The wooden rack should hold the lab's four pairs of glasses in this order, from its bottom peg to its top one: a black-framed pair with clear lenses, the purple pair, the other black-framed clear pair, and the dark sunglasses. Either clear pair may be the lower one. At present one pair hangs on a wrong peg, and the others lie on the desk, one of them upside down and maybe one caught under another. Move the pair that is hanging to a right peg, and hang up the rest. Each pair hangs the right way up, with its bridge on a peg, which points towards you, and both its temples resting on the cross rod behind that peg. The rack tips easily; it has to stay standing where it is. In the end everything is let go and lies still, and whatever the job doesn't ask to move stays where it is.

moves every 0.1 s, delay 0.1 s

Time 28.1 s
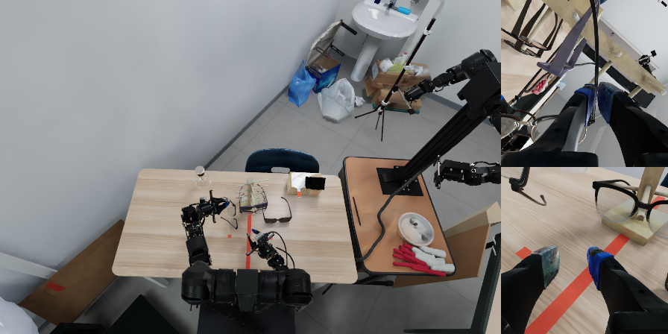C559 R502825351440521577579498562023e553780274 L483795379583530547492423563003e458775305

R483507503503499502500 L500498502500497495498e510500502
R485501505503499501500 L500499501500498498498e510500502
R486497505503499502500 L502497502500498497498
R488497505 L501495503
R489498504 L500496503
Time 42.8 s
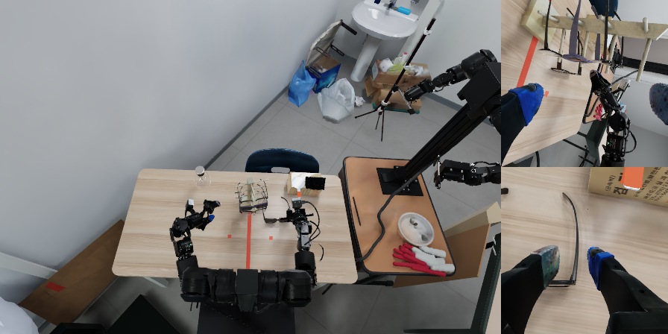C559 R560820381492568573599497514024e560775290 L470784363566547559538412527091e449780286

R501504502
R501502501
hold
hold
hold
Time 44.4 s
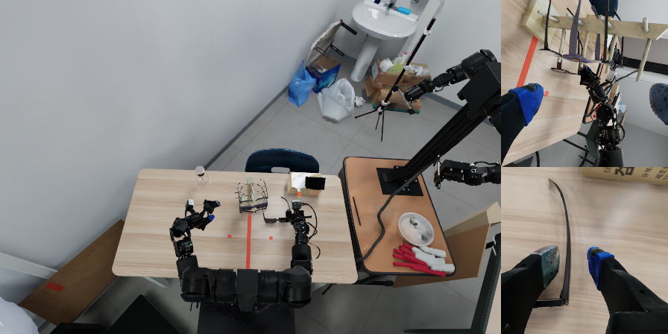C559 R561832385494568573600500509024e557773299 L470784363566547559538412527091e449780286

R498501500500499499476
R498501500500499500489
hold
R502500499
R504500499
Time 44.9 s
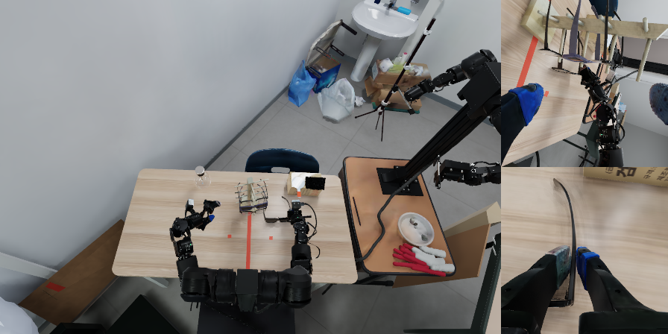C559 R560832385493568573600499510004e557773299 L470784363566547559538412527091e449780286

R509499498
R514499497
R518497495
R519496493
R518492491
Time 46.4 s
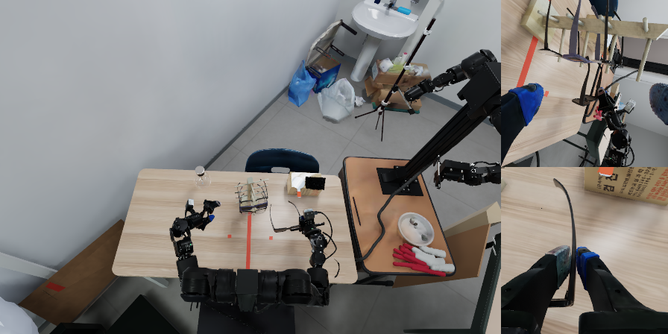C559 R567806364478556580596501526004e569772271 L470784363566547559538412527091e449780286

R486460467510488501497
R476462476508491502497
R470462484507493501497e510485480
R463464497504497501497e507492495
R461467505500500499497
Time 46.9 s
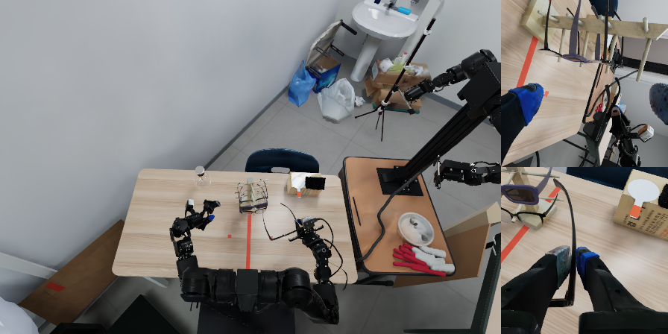C559 R555788355467544583592498538004e572768261 L470784363566547559538412527091e449780286

R457466515497503500497
R458459523499505501497
R459457527499506501497
R461457528498506500497
R469463523500504500497
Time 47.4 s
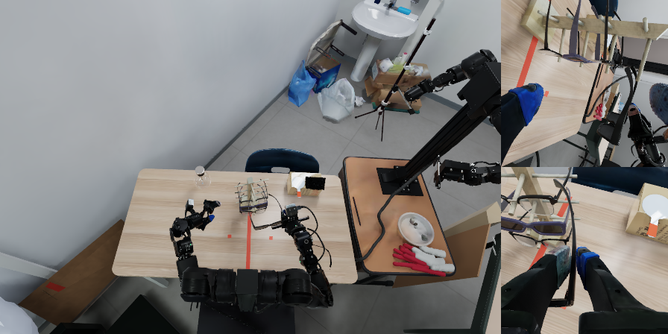C559 R537775364476555580596501527004e570772275 L470784363566547559538412527091e449780286

R477470518502502501497
R490485509
R496493504
hold
hold
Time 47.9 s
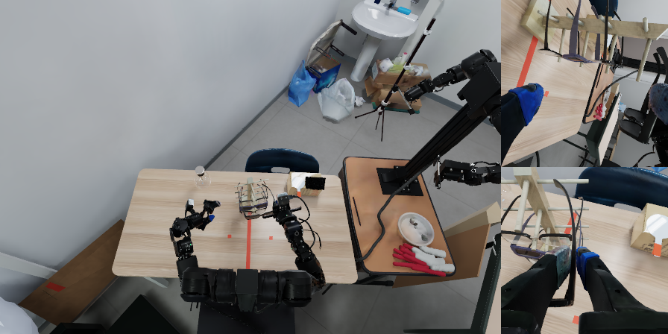C559 R532767368477553582596501526004e567773289 L470784363566547559538412527091e449780286

hold
R499499506
R497498511
R494496522499501500497
R492495530498501500497
R490494533496501500497
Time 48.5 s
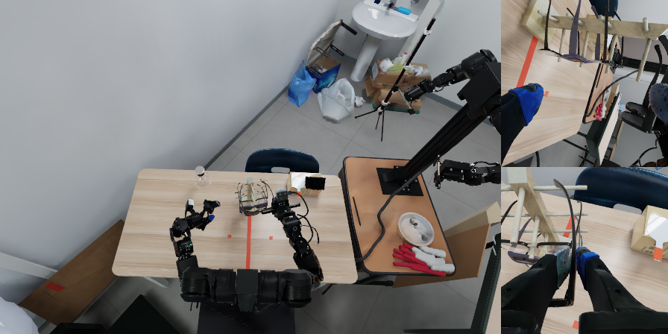C559 R530767376478555581597502525004e564771296 L470784363566547559538412527091e449780286

R491495531495500499497
R492497528493500498497
R493498526492500498497e493479531
R493499523491499497497e494477529
R495500521491500496497
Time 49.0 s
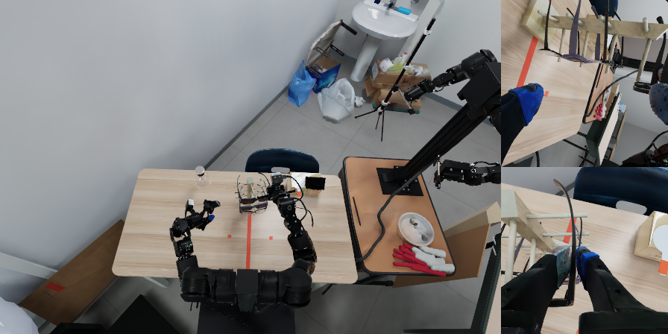C559 R527768389480566572597503524004e559764310 L470784363566547559538412527091e449780286

R496502517491500497497
R495504513492499498497
R498507508493500498497
R498509504494500499497e501490507
R499508501497499499497e505494503
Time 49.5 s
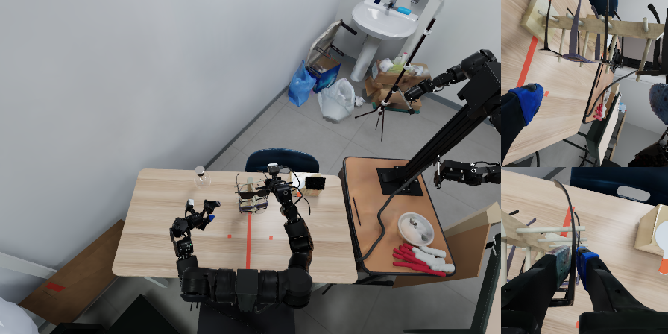C559 R525771394481576562597504524004e556758318 L470784363566547559538412527091e449780286

R502505501
R503502501
R502501500
R502501500500501500521
R502501500500501500521
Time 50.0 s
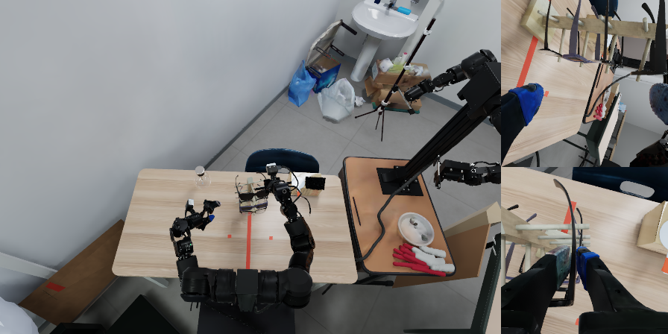C559 R525772394482577562597503524008e556756319 L470784363566547559538412527091e449780286

R500499503500500500516
R499496506
R497488514e498482512
R493480520e493475517
R497475514503501500540
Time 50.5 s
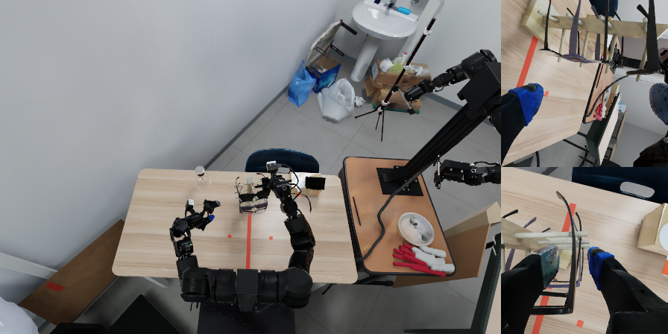C559 R525770398483577561597503524024e557754320 L470784363566547559538412527091e449780286

R499474503504502501540
R502482484506503503540
R507489471508504503536
R509498467506503503524
R507509465504502502510e527516475
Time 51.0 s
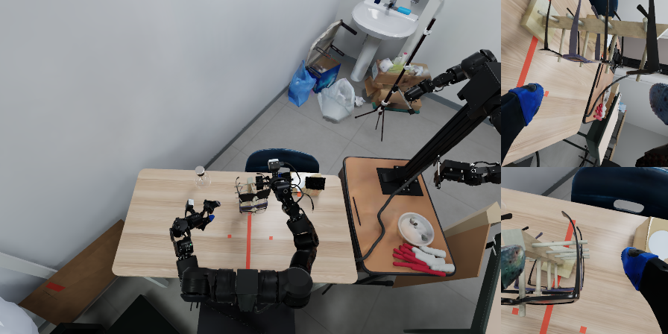C559 R525761392483569570598504520091e561754317 L470784363566547559538412527091e449780286

R507512465505502502500e527516472
R506516464504501500500
R504523466502500500500
R503526468502499500500
R504529469
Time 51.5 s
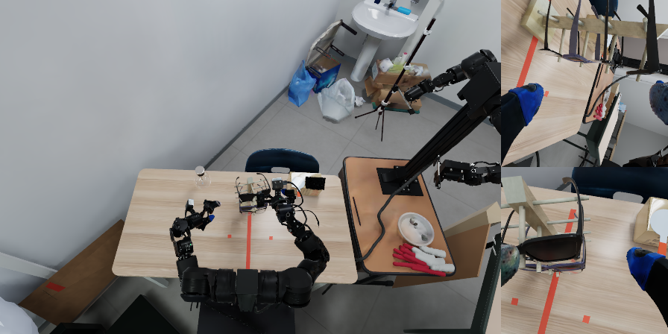C559 R527768376483564575598504518092e570762305 L470784363566547559538412527091e449780286

R503519480
R503517483499499499500e500513479
R503516485e498514478
R500520482498498500500
R500517485
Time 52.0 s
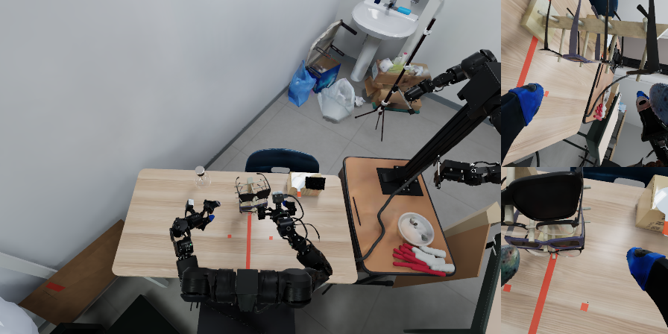C559 R528777368483564575598503520092e572767294 L470784363566547559538412527091e449780286

R502512488499499499500
R502509491
R501506493500499499500e495508488
R501506494e493508489
R500507493498499500500
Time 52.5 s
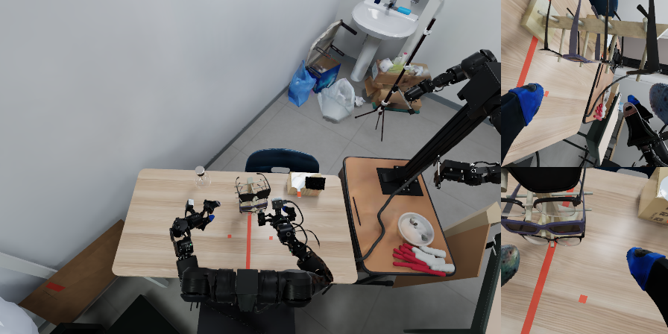C559 R529781364483565574598502521092e573769289 L470784363566547559538412527091e449780286

R501507493
R501505494499498499500
R501504495
R501501498e496504494
Re495504495
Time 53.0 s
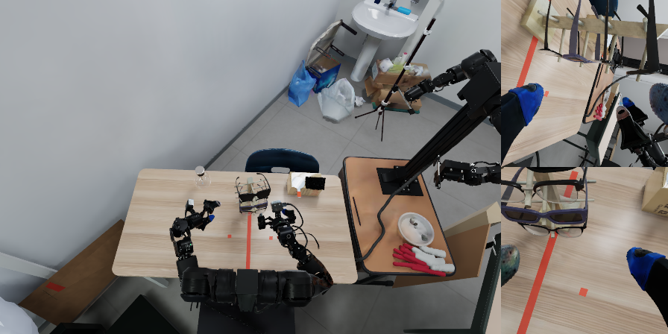C559 R529783362482566573597500523092e572770286 L470784363566547559538412527091e449780286

hold
hold
hold
hold
hold
hold
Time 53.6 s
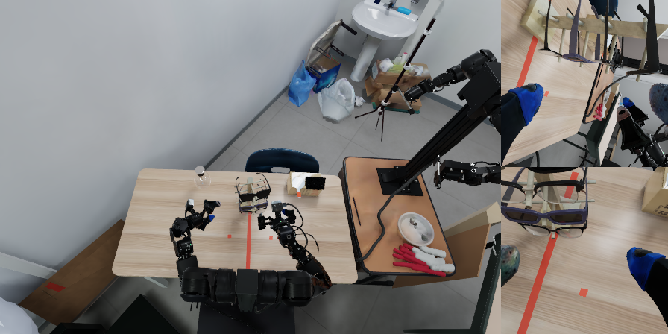C559 R529783362482566573597501523092e571771285 L470784363566547559538412527091e449780286

hold
hold
hold
hold
hold
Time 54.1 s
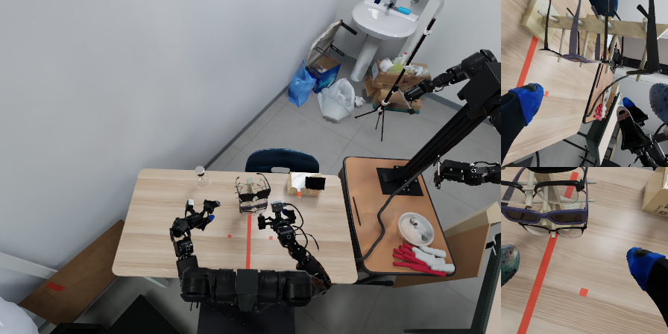C559 R529783362482566573597501523092e571771285 L470784363566547559538412527091e449780286

hold
hold
hold
hold
hold
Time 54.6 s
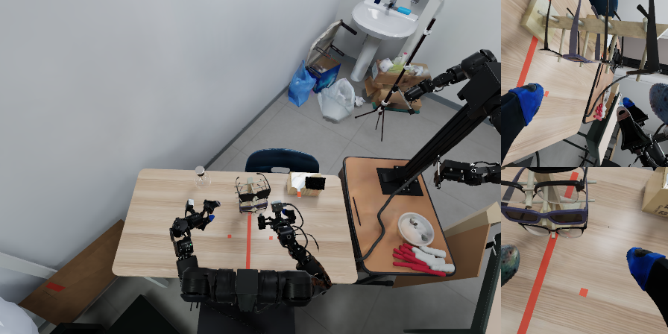C559 R529783362482566573597501523092e571771285 L470784363566547559538412527091e449780286

done
